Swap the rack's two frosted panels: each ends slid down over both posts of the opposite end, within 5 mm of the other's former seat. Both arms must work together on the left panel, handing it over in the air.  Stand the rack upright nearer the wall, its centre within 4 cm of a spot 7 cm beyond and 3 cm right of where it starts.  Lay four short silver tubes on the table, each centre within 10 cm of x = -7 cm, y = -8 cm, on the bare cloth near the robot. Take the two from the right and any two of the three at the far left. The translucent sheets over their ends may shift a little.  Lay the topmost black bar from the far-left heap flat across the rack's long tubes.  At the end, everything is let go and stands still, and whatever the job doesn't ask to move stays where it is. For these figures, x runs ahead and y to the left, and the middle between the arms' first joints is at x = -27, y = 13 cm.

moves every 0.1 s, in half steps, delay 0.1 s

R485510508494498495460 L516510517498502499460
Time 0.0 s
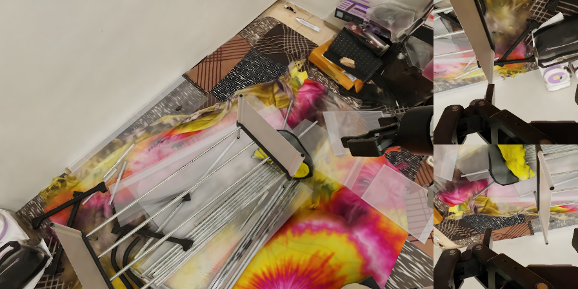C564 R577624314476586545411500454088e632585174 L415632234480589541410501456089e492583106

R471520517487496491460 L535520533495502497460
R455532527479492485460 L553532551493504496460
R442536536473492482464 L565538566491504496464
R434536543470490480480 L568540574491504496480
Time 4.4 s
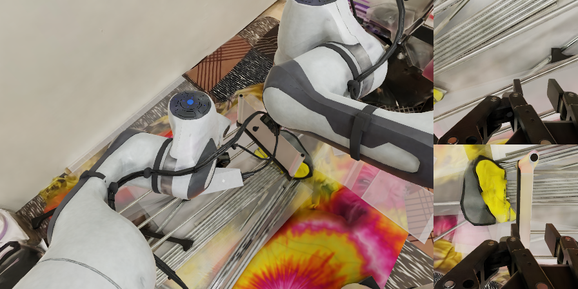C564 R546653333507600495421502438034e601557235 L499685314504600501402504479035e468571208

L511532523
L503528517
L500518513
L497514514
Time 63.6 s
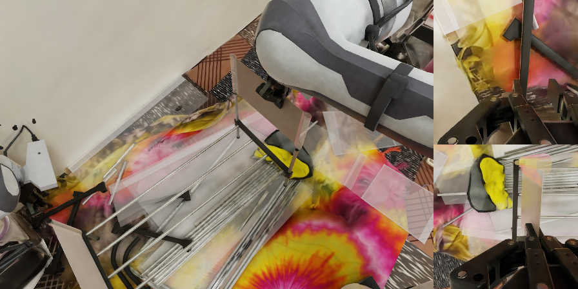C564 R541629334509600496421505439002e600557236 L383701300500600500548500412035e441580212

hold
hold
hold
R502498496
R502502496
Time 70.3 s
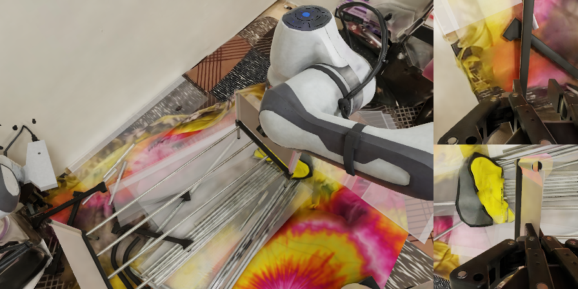C564 R544660331507600498421504439002e601557236 L383701300500600500548500412035e441580212

R498528513
R498530513
R498526513
R498522513
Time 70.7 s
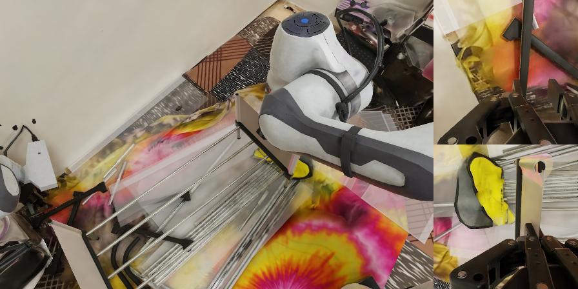C564 R544662331507600498421504439002e601557236 L383701300500600500548500412035e441580212

R498516513
R497512514
R497510514
R497510514
R497510514
R497510514
R496510513
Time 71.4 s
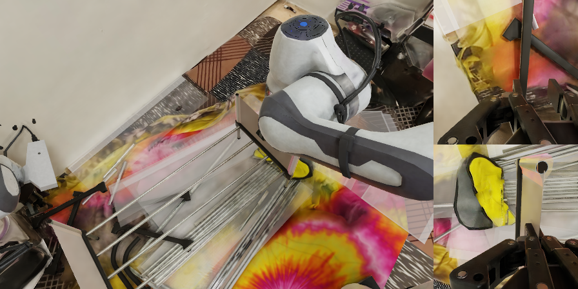C564 R545664331507600498421504439002e601557237 L383701300500600500548500412035e441580212

R496506512
R496502512
R498500508
R499500506
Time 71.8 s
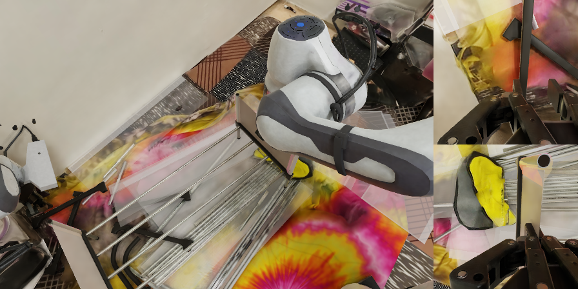C564 R544664332508600497421505439002e600558238 L383701300500600500548500412035e441580212

R499500506
R499500506
R499500506
R499500506
R500500504
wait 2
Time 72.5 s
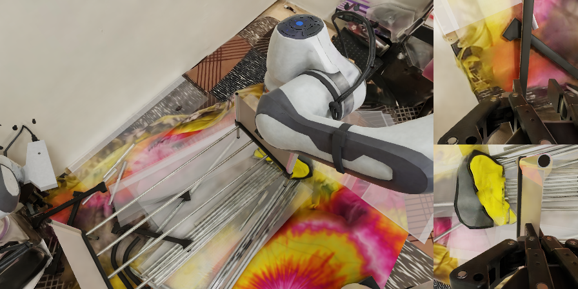C564 R544664333508600498421505440002e599558238 L383701300500600500548500412035e441580212

hold
hold
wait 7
R501498498500500500533 L501524503
R501498498500500500533 L501548503
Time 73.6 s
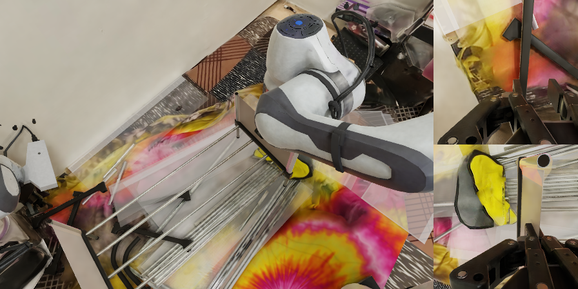C564 R544665333508600497420505440002e599558239 L383701300500600500548500412035e441580212

R499498497500500500532 L502576505
R498498499502500501519 L502600510
R497496501502500501506 L500586513
R497472501 L499578515
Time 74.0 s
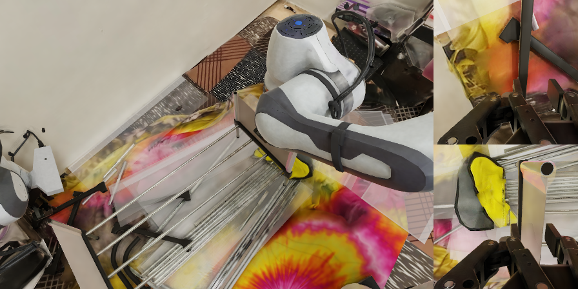C564 R545665332508600497420505440035e599558239 L384711299499600500547500412035e440583214

R497450501 L500568518
R497422501 L499552520
R496400500 L499544520
R497390496 L499536520
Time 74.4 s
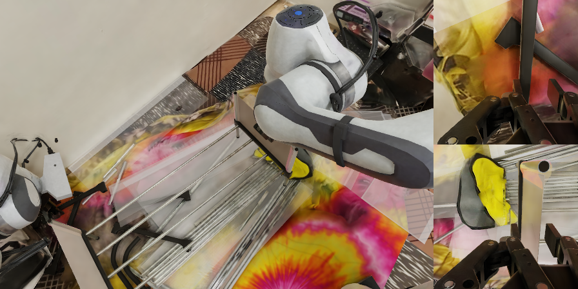C564 R544658333509599496420505440035e599558238 L384718298498600499547500412035e439586217

R508392511504506504492 L498530521
R520400528504510504492 L498526521
R524416537504514504493 L498524521
R531454554504522504500 L498522521
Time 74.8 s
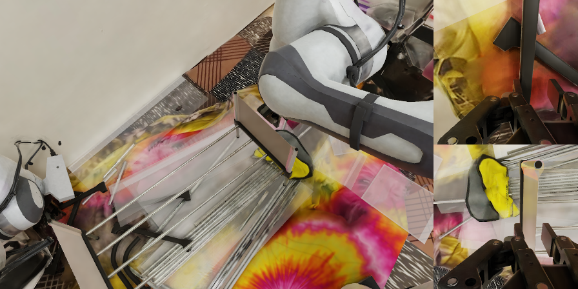C564 R546644337509600496418505442026e601557237 L384720298498600499547500412035e438587218

R534488566504526504500 L498522521
R534516575503530504500 L498524521
R525544575503532504500 L498522521
R516562575504532504500 L498520521
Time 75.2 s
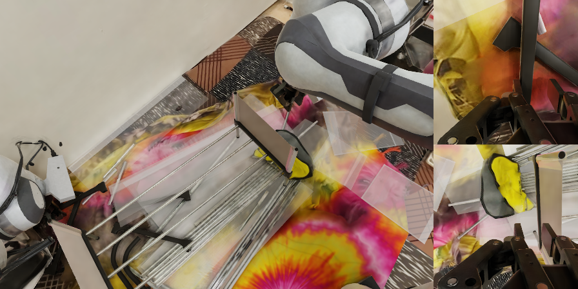C564 R554643345508600496412505453027e600558241 L384721298498600499547500412035e438588218

R509572572504534506500 L498518521
R497552550504526506500 L498516521
R498550548504526509500 L498516521502500496465
R499550551506526510500 L497512514502500496465
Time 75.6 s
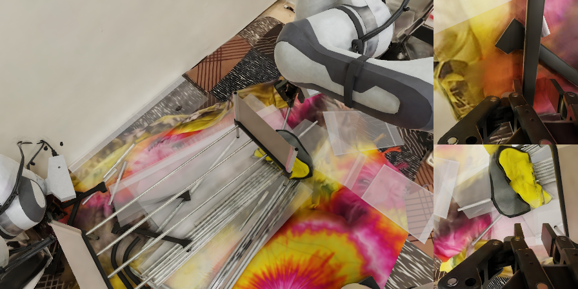C564 R558654353509599495407507464027e596560248 L384722300499600500547500412034e438589219

R503558557506530510500 L498508508502500496466
R500544545506524510500 L498502504501500498482
R503550548505526507500 L500502500499500497483
R501554552507528508500 L499502497499502497483
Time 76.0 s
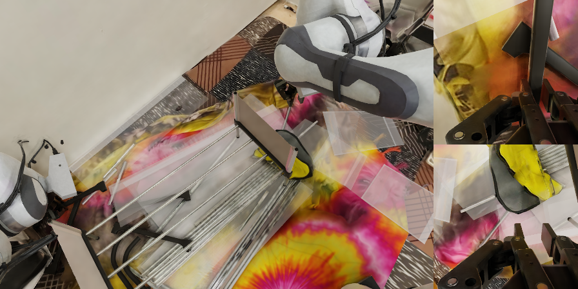C564 R561663359508600495404506474027e593562254 L384723301499600500547501412018e438590220

R504560560507532508500 L499502497
R500546549507524508500 L499502497
R503550553505526507500
R503552557507528508500
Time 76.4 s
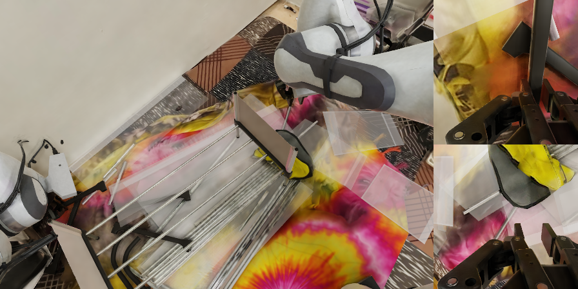C564 R563672365507600496401506485027e591564260 L384723301499600500547501412018e437590220

R506560564507532508500
R503544553507524508500
R506550555507526508500 L501492498
R506552559507528508500 L501480498
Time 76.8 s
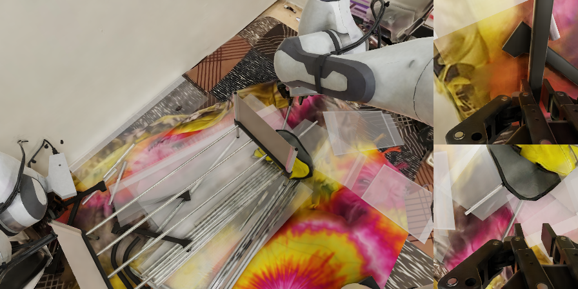C564 R566681372506600496400505496027e588568267 L384723301499600500547500412018e437590220

R508558564508532506500 L503470499
R504544554508524506500 L503470499
R505548556508526506500 L511454501
R505552561508528506500 L519438503
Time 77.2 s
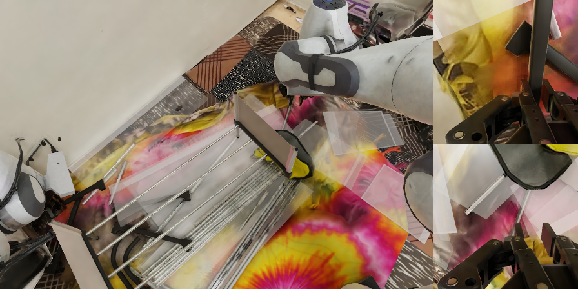C564 R569690378504600496400505507027e586573274 L383721302499600500547500412018e438590219

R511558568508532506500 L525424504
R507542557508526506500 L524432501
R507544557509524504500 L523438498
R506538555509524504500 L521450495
